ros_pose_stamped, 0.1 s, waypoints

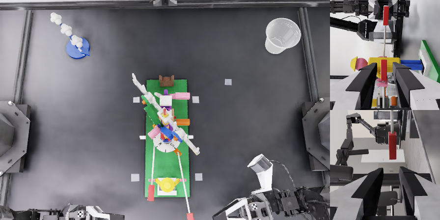R -205 -120 90, -18 98 -1, 1 0 -100, 18. L -196 109 90, 3 -100 1, -2 -1 -100, 18. Camera -156 -7 800, 29 1 -96, -1 -100 -1
right_pose: {position: {x: -0.2046, y: -0.1202, z: 0.0905}, orientation: {x: -0.706, y: -0.068, z: 0.062, w: 0.702}}
right_gripper: {position: 0.0177}
left_pose: {position: {x: -0.1956, y: 0.1089, z: 0.0898}, orientation: {x: -0.019, y: 0.702, z: -0.712, w: 0.005}}
left_gripper: {position: 0.0177}

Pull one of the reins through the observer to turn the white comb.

right_pose: {position: {x: -0.2060, y: -0.1222, z: 0.0918}, orientation: {x: -0.704, y: -0.063, z: 0.066, w: 0.704}}
right_gripper: {position: 0.0185}
left_pose: {position: {x: -0.1954, y: 0.1084, z: 0.0892}, orientation: {x: -0.022, y: 0.703, z: -0.711, w: 0.009}}
left_gripper: {position: 0.0191}
